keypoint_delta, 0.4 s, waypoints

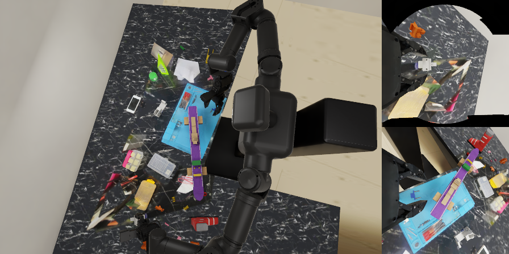R 115 1105 320, -18 91 -38, -64 19 74, 66. L -309 1163 -336, -49 87 -6, -12 0 99, 63. Camera 1259, 0 98 19, 100 0 0

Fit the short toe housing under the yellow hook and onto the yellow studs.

R453537381537483488499475424 L500501498501501494500500503
